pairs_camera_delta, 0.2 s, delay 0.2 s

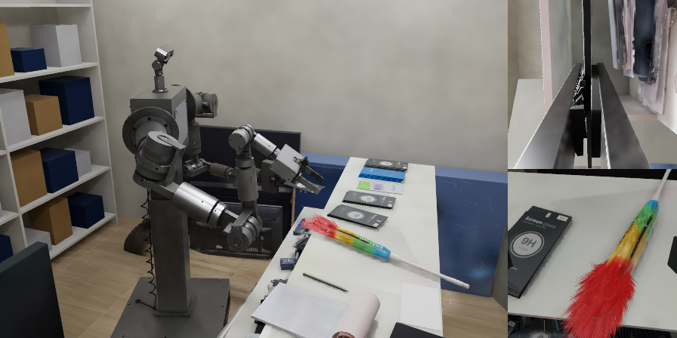R 214 51 1502, 81 58 -1, -25 33 -91, 96. L 186 66 2317, 79 21 -57, 0 94 35, 3. Base. Camera 1054, 0 -94 -34

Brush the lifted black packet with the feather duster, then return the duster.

R: position x=+31 y=+21 z=-23 rotation rx=+0.6 ry=+3.7 rz=+2.4 grip=-6 | L: position x=-25 y=-25 z=-91 rotation rx=-0.2 ry=+1.5 rz=+0.9 grip=-3 | base forward=+0 left=+0 turn_left=+0.0
